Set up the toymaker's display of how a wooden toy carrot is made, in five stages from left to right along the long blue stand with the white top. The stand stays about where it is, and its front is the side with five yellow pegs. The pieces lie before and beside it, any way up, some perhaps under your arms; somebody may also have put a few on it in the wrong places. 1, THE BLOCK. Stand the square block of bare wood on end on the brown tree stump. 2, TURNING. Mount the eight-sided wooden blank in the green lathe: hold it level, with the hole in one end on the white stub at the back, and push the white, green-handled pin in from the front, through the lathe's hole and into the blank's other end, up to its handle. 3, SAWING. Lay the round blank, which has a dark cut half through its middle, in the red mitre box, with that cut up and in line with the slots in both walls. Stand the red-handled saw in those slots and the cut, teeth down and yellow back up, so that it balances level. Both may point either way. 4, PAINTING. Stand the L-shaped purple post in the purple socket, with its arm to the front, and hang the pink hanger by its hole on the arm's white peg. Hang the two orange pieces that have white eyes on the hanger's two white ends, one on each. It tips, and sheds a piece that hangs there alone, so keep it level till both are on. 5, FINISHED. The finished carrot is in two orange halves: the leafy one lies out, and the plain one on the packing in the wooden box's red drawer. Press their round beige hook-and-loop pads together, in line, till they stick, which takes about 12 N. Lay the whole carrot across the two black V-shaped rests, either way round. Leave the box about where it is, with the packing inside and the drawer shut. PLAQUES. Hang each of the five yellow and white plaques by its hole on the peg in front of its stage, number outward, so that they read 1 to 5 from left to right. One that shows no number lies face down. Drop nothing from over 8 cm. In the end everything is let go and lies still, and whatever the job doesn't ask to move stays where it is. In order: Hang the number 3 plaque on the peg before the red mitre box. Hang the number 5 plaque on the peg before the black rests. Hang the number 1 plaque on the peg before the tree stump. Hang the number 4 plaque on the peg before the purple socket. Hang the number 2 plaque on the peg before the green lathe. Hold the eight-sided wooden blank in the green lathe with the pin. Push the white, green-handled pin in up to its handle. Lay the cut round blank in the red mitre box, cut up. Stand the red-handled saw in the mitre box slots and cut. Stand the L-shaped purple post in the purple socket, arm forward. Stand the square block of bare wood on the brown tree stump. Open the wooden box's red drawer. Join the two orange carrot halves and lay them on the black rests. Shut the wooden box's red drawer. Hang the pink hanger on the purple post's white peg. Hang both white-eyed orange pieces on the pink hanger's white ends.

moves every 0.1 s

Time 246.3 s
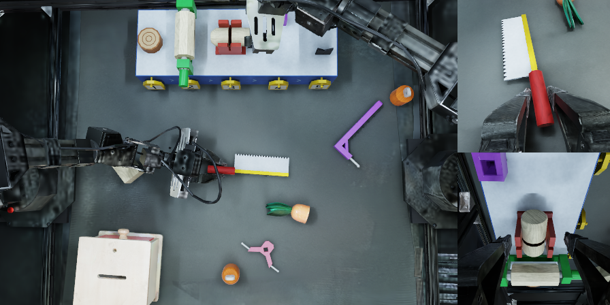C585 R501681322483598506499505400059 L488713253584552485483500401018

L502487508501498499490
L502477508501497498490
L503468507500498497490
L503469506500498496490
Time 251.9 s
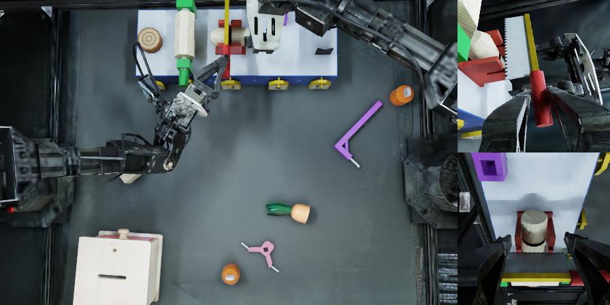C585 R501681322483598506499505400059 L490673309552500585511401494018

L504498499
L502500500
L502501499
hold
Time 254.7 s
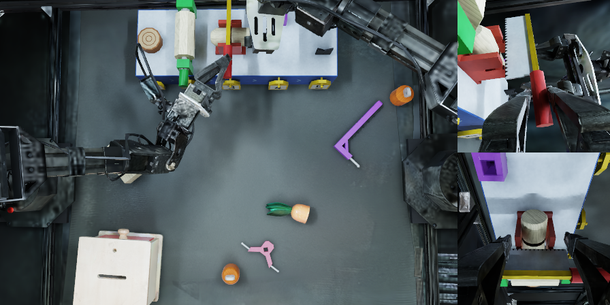C585 R501681322483598506499505400059 L490674309552498585505400495018

L499514499
L500516499
L500516499
L499516499
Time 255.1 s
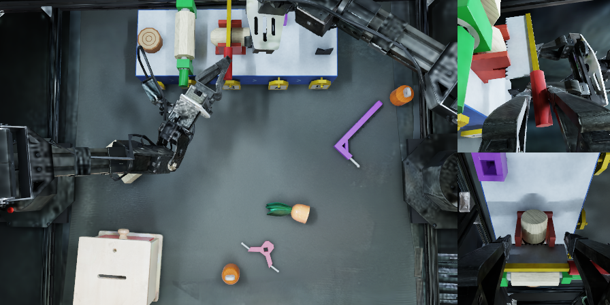C585 R501681322483598506499505400059 L490677310552498585505400495018

L500513499
L500512498
L500509498
L500508499
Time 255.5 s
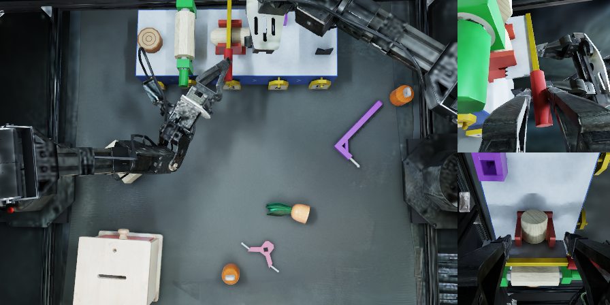C585 R501681322483598506499505400059 L490678310552498585505400495018

L500507499
L500507499
L499505499
L499503499
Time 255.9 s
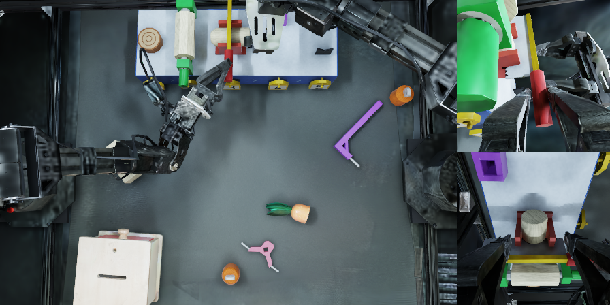C585 R501681322483598506499505400059 L491680309552498585506400494018

hold
hold
hold
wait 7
R506505494500498497476 L500500500500500500524
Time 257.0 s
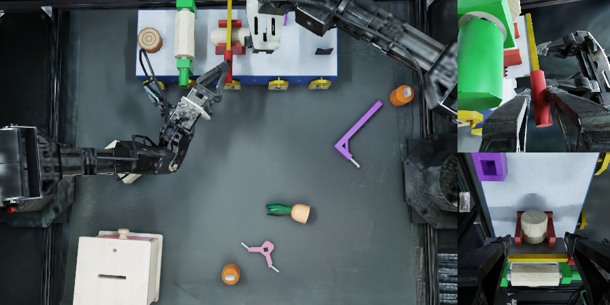C585 R501681322483598505499505400054 L490680309552499585507400494020

R512510487500497494476 L501499500500500500524
R523513476502492489486 L500500500500500500518
R528513465505487486500
R535515455507482482500
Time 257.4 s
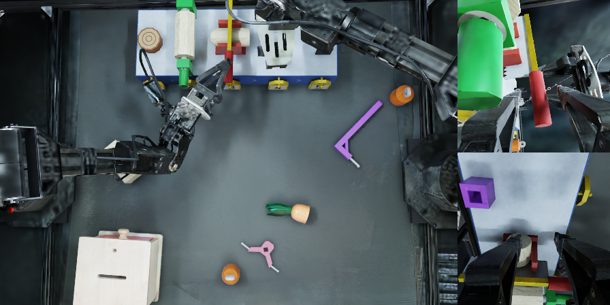C585 R510686314495600508509508401036 L490680309553499585506400494040

R540518449508480479500
R544520448508479477500 L497499498
R547521448508478477500 L493497497
R548523448508478476500 L491497490
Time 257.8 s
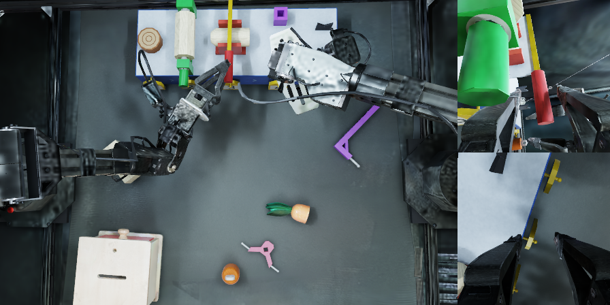C585 R525692297517597519535512407036 L489681308553499585508400494040

R549523449508479476500 L489495486
R549524449508480476500 L485497479498501500500
R550524449508480475500 L481497475497502500500
R547522454508481477500 L476500475490507502522
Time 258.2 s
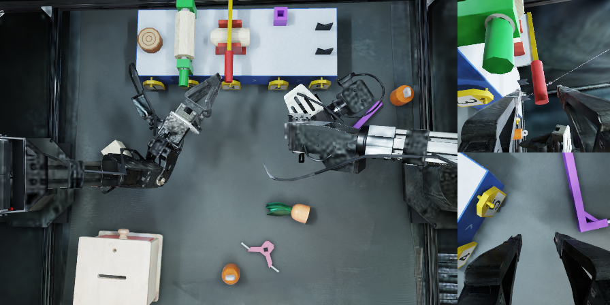C585 R541699280535587534559507419036 L484681300555502583508400497045

R544519461508482479500 L472503477485511504522
R534514472506487484500 L467506479478514506512
R525510482505491488500 L464511479474517508500
R516507492503495492500 L462514479472517509500
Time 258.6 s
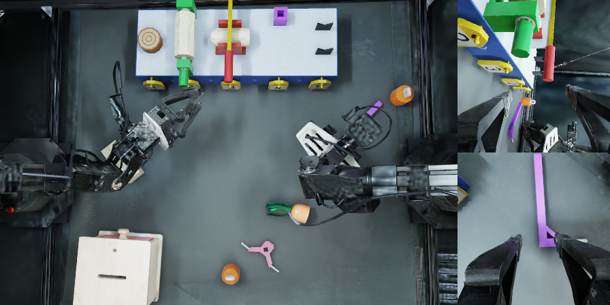C585 R551703270542579545570503429036 L474683291569526568516404521061

R510505497502497494500 L459516480473515510500
R507504500501499496500 L459517478474514511500
R506504501501499496500 L459516477475513511500
R505504500501499496500 L459516477476511512500
